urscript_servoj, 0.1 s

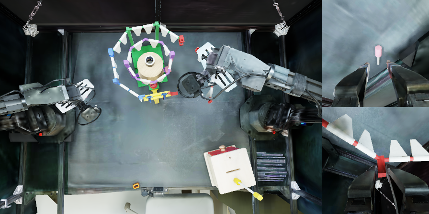R joints -22 -3 3 -12 98 -55, 157 -199 245, 14 -22 -97, 84 55 0, 12. L joints 23 -22 57 11 58 65, 107 326 66, 11 11 -99, -66 75 1, 28. Camera -20 6 857, 9 -2 -100, -1 -100 2
servoj([-0.3856, -0.0500, 0.0585, -0.2059, 1.7063, -0.9575]) # right
rq_move(207) # right
servoj([0.4085, -0.3762, 0.9981, 0.1874, 1.0151, 1.1409]) # left
rq_move(141) # left

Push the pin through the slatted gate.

servoj([-0.4292, -0.0351, 0.0252, -0.2131, 1.7131, -0.9917]) # right
rq_move(255) # right
servoj([0.4099, -0.3839, 1.0081, 0.1864, 1.0144, 1.1475]) # left
rq_move(137) # left
